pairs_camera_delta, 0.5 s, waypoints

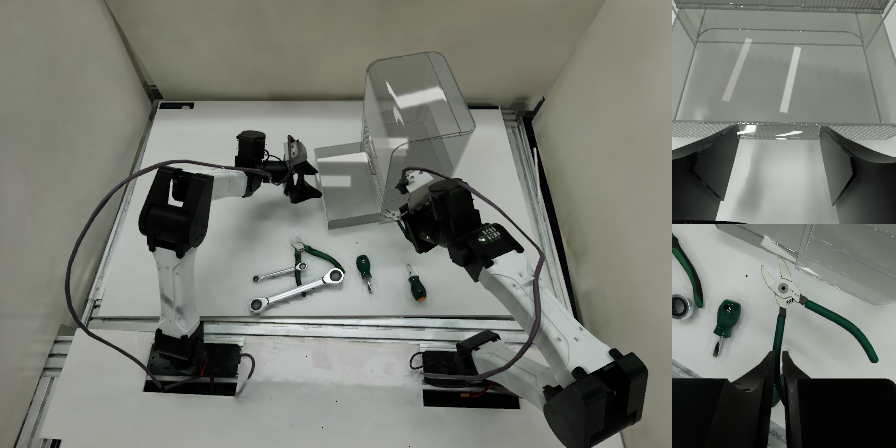R 158 18 834, -39 -18 90, 83 -49 26, 6. L -55 -114 1027, 95 -1 31, 17 85 -50, 70. Camera 913, -1 -47 -88

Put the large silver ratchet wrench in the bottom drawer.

R: position x=+0 y=+0 z=+1 rotation rx=+0.3 ry=-0.1 rz=-0.1 grip=-6 | L: position x=-6 y=+1 z=-7 rotation rx=-0.2 ry=-0.7 rz=+0.2 grip=+18
